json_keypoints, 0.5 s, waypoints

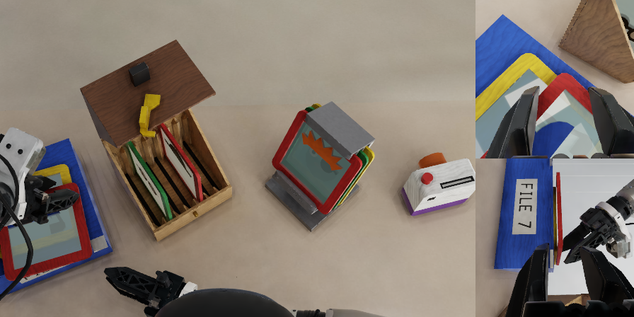R 201 174 84, 30 95 0, -1 0 100, 26. L 315 265 100, 52 -39 -76, -43 -89 16, 40. Camera -3 -3 859, 45 3 -89, 7 -100 1
{"right": {"points": [164.7, 59.3, 84.0, 201.2, 173.6, 61.2, 200.9, 173.6, 107.0]}, "left": {"points": [253.0, 311.6, 191.5, 302.0, 238.3, 104.6, 328.0, 292.0, 95.0]}}

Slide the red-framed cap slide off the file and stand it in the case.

{"right": {"points": [164.5, 59.4, 84.0, 200.9, 173.7, 61.1, 200.6, 173.8, 107.1]}, "left": {"points": [257.0, 323.0, 188.2, 302.3, 240.9, 106.7, 330.4, 297.0, 91.3]}}
